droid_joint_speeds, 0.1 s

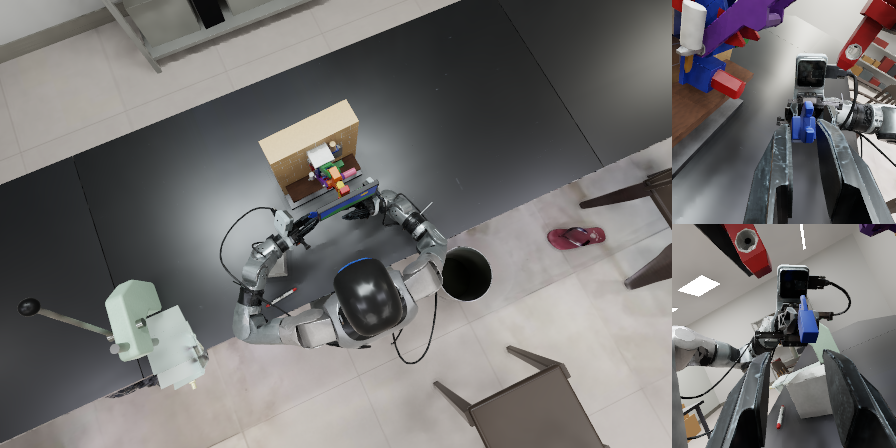R joints -26 -33 24 18 74 8 80, 258 -49 136, 5 88 48, 89 18 -42, 31. L joints -32 62 -18 -21 -85 33 -30, 270 22 162, 25 -96 -8, -87 -26 42, 13. Camera 17 69 1189, 20 -8 -98, -41 -91 -1

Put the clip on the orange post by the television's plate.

[-0.07, -0.21, 0.34, 0.00, 0.30, -0.24, -0.03, 0.64, -0.03, -0.09, -0.05, -0.03, 0.02, -0.03, -0.05, 1.00]
